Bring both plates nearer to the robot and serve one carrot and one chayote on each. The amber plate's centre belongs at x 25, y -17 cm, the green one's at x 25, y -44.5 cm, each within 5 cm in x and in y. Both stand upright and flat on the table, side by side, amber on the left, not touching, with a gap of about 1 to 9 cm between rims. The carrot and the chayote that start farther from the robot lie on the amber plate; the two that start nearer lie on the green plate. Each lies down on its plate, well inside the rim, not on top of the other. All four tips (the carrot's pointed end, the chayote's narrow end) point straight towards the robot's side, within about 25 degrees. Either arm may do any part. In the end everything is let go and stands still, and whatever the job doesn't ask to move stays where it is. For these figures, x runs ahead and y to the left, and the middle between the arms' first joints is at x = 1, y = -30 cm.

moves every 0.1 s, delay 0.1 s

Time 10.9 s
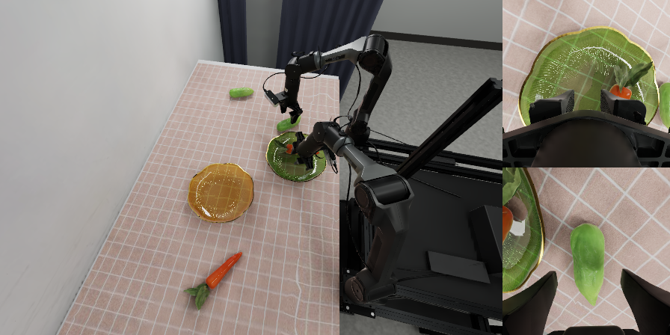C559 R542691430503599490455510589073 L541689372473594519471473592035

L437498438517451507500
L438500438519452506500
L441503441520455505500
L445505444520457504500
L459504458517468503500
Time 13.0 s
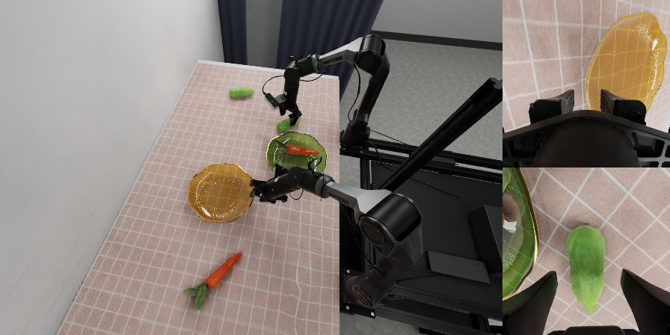C559 R542696430503599491454510588073 L505694337447584511418446518035

R504521498500499499479 L482521506
R503512498499499500460 L486513506
R503507498499500500460 L490508506
R503505498499500500461 L494504505501500501465
R503504498500500499462 L495503504501499501465
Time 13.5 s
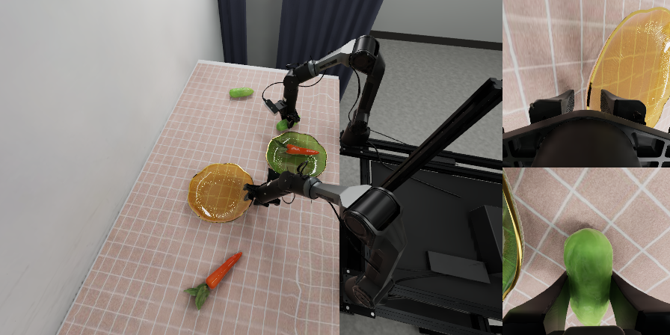C559 R542703430504600491452510587039 L500701337447584511418446519027

R504504498499500499462 L496502504500499501481
R504504498 L497502503
R504495498 L498502503
R503486497 L498501502
R504474492500503500490 L498494501
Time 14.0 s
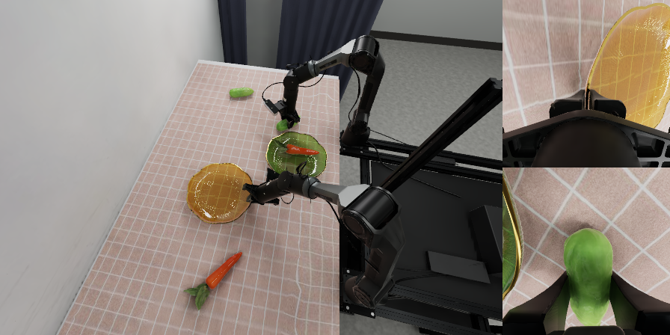C559 R542703430504600491452510587039 L499702338446583511418445518005

R503463488501505501490 L499487501
R502462471501513504490 L502475499
R503466455501519506490 L504462498
R506474439500525506490 L513465492501503501496
R510481430498529505490 L523474488502505501496
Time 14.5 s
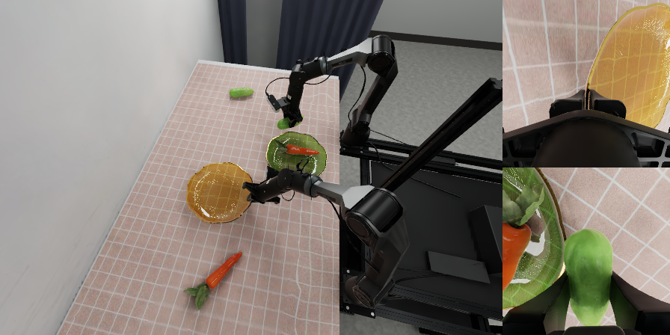C559 R542691419497600492464506593039 L500696336447584509418446518005

R510489427496531503490 L538488479501507501496
R509495427495531501490 L550498473501508500496
R507503432495530498490 L556500471501509501496
R506509435496529496490 L556499471502509501496
R504510452498523495490 L556498471502510501496
